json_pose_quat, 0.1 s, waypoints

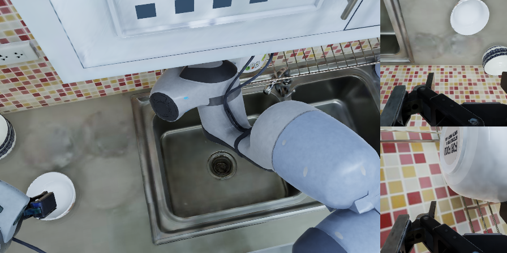R 710 -167 331, 74 -51 -44, -36 25 -90, 84. L 345 313 403, 48 1 -88, -2 100 0, 88. Camera 141 18 1113, 38 -8 -92, -20 -98 0
{"right": {"position": [0.710, -0.167, 0.331], "rotation": [0.247, -0.392, 0.751, -0.470], "gripper": 0.084}, "left": {"position": [0.345, 0.313, 0.403], "rotation": [0.245, -0.010, 0.969, 0.000], "gripper": 0.088}}

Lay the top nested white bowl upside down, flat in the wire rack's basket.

{"right": {"position": [0.707, -0.166, 0.332], "rotation": [0.242, -0.394, 0.755, -0.465]}}
